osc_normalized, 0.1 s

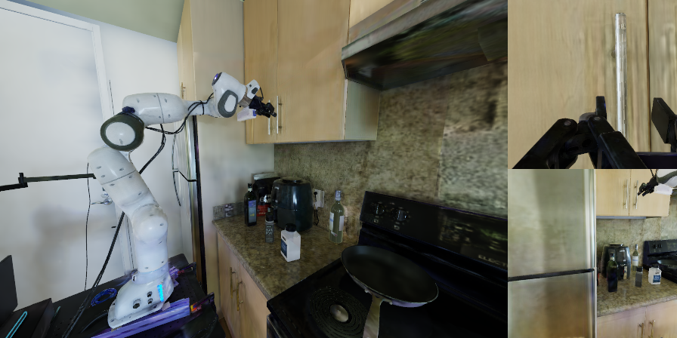R 607 -71 735, 93 0 -36, 1 100 3, 44. Camera -41 -739 563, 61 78 -14, 79 -61 -1

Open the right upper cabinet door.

[0.048, 0.002, -0.002, 0.005, 0.005, 0.005, -0.02]
